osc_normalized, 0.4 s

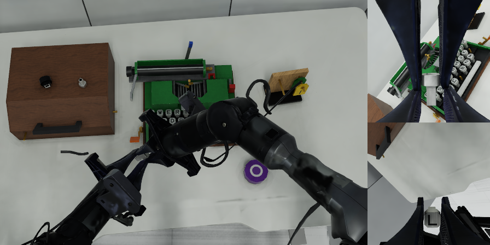R 251 37 222, 2 66 -75, -63 -58 -52, 14. L 244 56 206, 76 -55 -34, -64 -56 -53, 20. Camera 23 -17 946, 37 -2 -93, -7 -100 0

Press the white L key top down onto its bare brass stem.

[0.040, -0.114, 0.036, -0.048, -0.023, 0.034, 1.00, -0.073, 0.129, 0.000, -0.010, 0.013, -0.001, 0.59]
